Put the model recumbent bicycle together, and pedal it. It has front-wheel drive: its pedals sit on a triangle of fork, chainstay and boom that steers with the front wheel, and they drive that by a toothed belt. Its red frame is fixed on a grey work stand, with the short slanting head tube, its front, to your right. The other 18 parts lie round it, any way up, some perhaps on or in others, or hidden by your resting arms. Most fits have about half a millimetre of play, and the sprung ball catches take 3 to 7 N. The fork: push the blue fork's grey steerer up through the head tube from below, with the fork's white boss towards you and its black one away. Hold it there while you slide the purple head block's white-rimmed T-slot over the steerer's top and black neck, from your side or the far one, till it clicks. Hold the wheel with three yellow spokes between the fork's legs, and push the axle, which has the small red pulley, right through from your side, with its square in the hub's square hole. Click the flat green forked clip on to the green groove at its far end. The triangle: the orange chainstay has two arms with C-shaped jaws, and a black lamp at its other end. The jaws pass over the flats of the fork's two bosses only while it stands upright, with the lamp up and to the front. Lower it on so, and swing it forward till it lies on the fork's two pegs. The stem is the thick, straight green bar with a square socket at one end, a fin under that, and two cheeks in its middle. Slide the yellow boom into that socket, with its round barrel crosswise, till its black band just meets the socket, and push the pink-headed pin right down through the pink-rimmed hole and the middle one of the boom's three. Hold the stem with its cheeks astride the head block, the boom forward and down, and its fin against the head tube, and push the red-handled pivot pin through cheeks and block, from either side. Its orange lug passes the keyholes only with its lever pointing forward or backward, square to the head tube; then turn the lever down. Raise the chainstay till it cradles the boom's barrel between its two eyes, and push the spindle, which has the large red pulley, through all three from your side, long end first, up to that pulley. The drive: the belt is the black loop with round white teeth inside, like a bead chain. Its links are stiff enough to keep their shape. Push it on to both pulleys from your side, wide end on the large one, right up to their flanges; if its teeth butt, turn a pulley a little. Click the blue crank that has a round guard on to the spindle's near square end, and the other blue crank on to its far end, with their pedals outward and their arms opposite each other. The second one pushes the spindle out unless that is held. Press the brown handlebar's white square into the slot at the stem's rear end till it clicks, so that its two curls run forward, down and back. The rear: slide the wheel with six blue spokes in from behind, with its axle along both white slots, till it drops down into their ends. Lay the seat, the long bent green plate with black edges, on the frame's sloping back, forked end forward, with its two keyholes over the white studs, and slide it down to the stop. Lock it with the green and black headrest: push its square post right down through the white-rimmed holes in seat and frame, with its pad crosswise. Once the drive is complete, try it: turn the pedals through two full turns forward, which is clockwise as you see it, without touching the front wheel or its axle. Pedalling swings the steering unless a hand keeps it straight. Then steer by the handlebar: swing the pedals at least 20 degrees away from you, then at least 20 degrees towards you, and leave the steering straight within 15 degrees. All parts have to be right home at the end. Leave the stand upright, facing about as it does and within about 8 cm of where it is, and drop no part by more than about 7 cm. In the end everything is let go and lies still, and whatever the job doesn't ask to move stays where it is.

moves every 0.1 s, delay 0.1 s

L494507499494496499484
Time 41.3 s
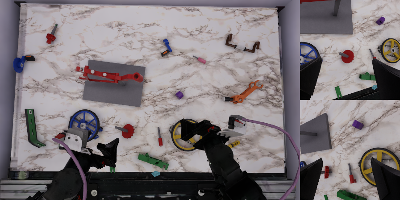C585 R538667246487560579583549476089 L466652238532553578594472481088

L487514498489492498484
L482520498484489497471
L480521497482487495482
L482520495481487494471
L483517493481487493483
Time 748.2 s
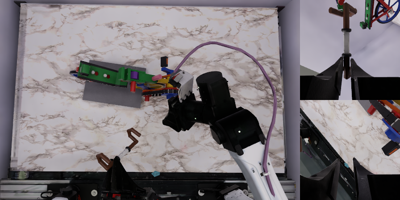C585 R513655250431571512565554554025 L477635223508531595439576480009

L484489507495493473492
L486488507495493470492
L488487507495493469492
L490486507495493468492
L492486506495493468492
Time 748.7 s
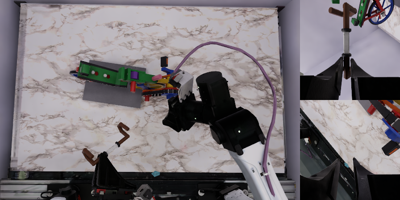C585 R513655250431572512565554554025 L470633227506534594462588471009

L494487505496493467492
L495487505496493467492
L496487505496493467492
L497486505496494467492
L498486505497494466492
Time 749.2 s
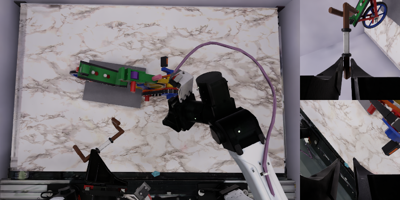C585 R513655250431572512565554554025 L466630229507537593491593464009

L499486505497494466492
L500485505497494465492
L502483506497494465492
L503483505498495465492
L504483505498495466492
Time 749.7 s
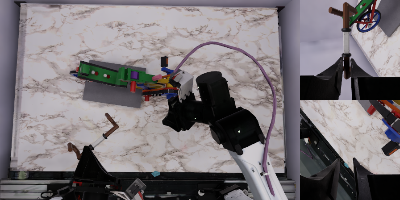C585 R513655250431571512565554554025 L463628232510538592522589461009

L506483504499496467492
L507483504499497471492
L508483504500497472492
L508482504500497472492
L508482504500498473492
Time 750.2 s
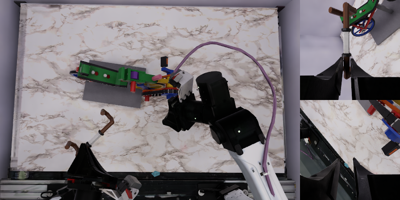C585 R513655250431571512565554554025 L462626233512538592544581461009

L508483502501499478492
L508484501501500482492
L508486500502501486492
L508486500502501488492
L507487500502501489492
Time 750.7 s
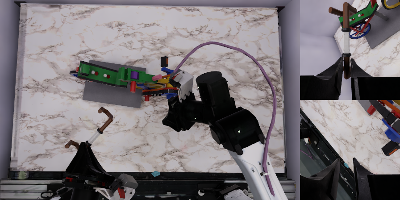C585 R513655250431571512565554554025 L463625234514537592553575461009

L506487500502501489492
L506488500502501490492
L504491500501501493492
L502495500501501496492
hold
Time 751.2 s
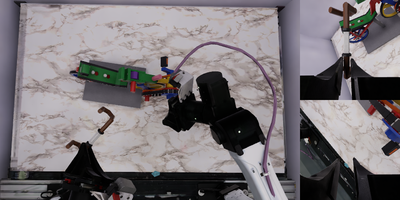C585 R513655250431571512565554554025 L464622234518534592559571462009

hold
L500503500
L500503500
L500504500
L500504500
L499503500
L500503500
L500503500
L500503500
L500503500
L500503500
L499503500
L499502500
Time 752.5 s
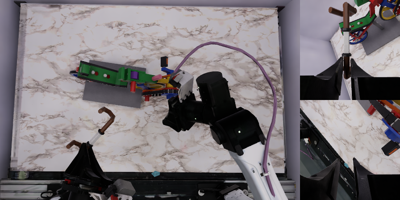C585 R513655250431571512565553554025 L465621234520534592560570462010

hold
hold
R499498502506499498500 L499497502499498494492
R497497505513497496500 L500494505498497487492
R497495508519496495500 L501490507498496480492
R495493508524494494500 L503486508498496474492
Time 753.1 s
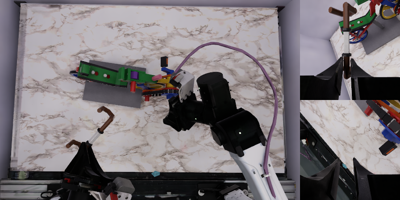C585 R514655252433572517567548557025 L463622235518535592563568462010

R493493509526493493505 L507480507499496470492
R493493512527493493505 L509475507500497466492
R493494514527493492500 L510471507500497465492
R494494516527494492500 L511470508500498464492
R494493516528494492500 L512468508501498464492
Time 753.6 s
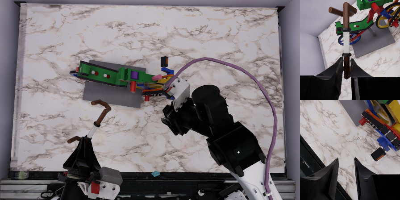C585 R512653253437571532565525572029 L464620238520534592581547465010

R493492516528494492500 L514468508501499464492
R493490516529494492500 L515468509501500464492
R493489517529494492500 L516467510501500464492
R493489518529494493500 L518467511501501464492
R493488518529494493500 L520467511500502464492
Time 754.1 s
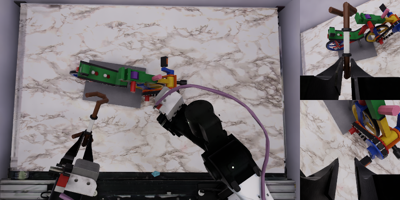C585 R511652256441566547561497579029 L465615242525529592593519469010

R492487518529494493500 L522468513500503464492
R491485517529494493500 L523468515499503465492
R491484517530494493500 L525469516499504465492
R491483517530495493500 L526469517499504465492
R492483517530495493500 L527472518498505465492
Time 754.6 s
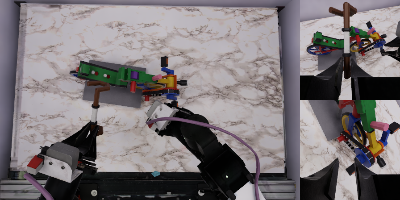C585 R510651259442557559554472580029 L469612248530526592595491471010

R491481517530495494500 L527473519497506466492
R491481517530495494500 L528476521496507467492
R491480517530495494500 L528478522495508467492
R490478516531495494500 L529483522493508468492
R490477515531495494500 L529486523492509469492
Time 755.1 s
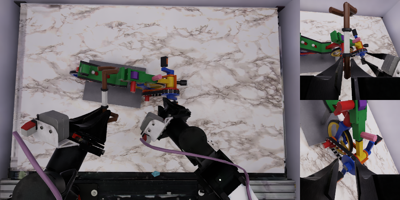C585 R509650262443544569545446571029 L475614257538526589588460474010

R490476514531495494500 L528492523490509471492
R490475513531495495500 L527496523489509472492
R490475513531495495500 L526500522488509474492
R490475512531495495500 L525504521487509475492
R490474511531494495500 L522509520486509477492
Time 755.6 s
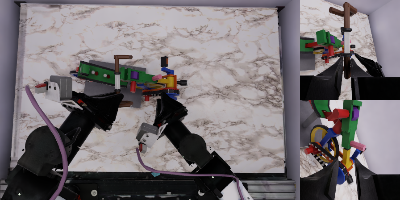C585 R507648267441527576533422553029 L482623268549534580573433484010

R489474510531494495500 L520514519485508478492
R489476510530494495500 L518515516486508480492
R488478510530494495500 L516516513486507482492
R489484509522495496500 L513507507491506486492
R489488509522495495500 L511504505493505488492
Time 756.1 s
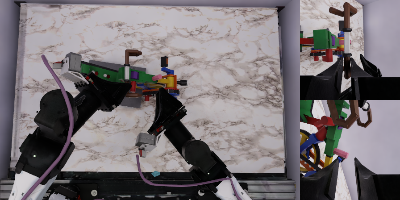C585 R506642269437507577524407528029 L486634275558541570560420498010

R490490509522495495500 L510502504495505489492
R491492508518496496500 L508499504497504490492
R492494509519496495500 L504501504499504492492
R492492509521496494500 L501501502501503494492
R492492510524495494500 L500499501502503495492
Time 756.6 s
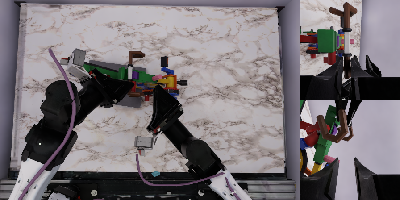C585 R504639271433495574518402510029 L487639276561543566555417503010

R492494510524495493500 L499497501503503495492
R493494507520496495500 L500492500504503495492
R493491505521495495500 L501490500504503495492
R493490505523495495500 L502488499504502496492
R493492507524495494500 L501488499503502496492
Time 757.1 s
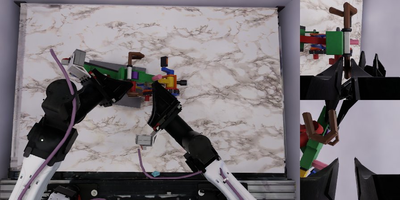C585 R503636273429483568511401488029 L486641276562542566554416503010

R492496507525495493500 L501488499503502496492
R493496504519496495500 L501488499503502496492
R494494501514497497500 L501488499503502497492
R496493499509498499500 L502489499503501497492
R497495500506499500500 L502490498503501498492
